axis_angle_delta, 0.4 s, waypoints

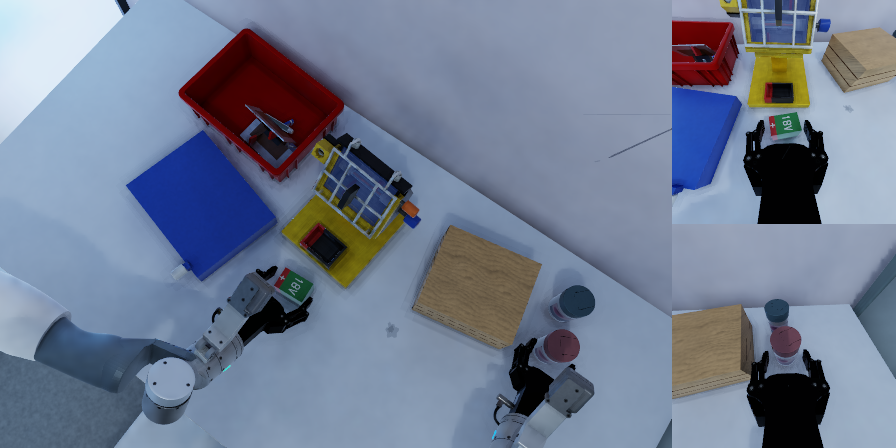R 642 -368 53, 87 1 -50, 1 -100 0, 63. L 486 29 56, 84 -7 -54, -8 -100 0, 71. Camera 383 -143 1030, 23 17 -96, 60 -80 0

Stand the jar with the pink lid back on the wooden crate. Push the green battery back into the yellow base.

right position: 2.3 0.0 -1.3; rotation: -0.25 -0.96 -0.14 0.2; gripper: 6.3
left position: 1.0 -0.2 -2.1; rotation: 0.05 0.03 1.00 2.8; gripper: 7.2
